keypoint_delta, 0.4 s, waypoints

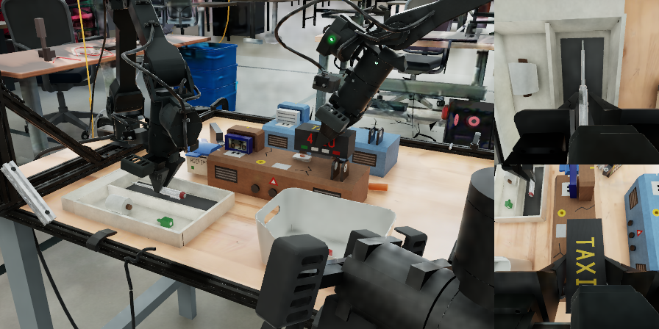R 154 299 856, -43 87 24, 50 0 87, 46. L -179 397 848, -16 98 8, 49 1 87, 12. Camera 426, 0 38 92, 100 1 0

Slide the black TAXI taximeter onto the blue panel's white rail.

R501501499521499542476498462 L499508499496499491508499512
